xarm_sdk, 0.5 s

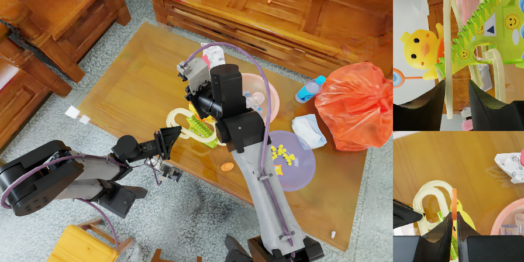R 390 124 486, 33 77 -54, 93 -36 6, 5. L 314 151 352, 69 -71 -11, -5 10 -99, 29. Camera 151 -3 986, 29 14 -95, 44 -90 0
right.set_servo_cartesian([390.3, 124.2, 485.6, 173.6, -56.8, 74.2])
right.set_gripper_position(49)
left.set_servo_cartesian([313.9, 150.7, 351.6, -96.1, 2.3, -136.2])
left.set_gripper_position(288)

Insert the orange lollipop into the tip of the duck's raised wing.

right.set_servo_cartesian([390.0, 122.3, 490.3, 172.7, -56.9, 73.9])
right.set_gripper_position(0)
left.set_servo_cartesian([321.1, 148.0, 359.6, -94.7, 2.9, -136.2])
left.set_gripper_position(0)
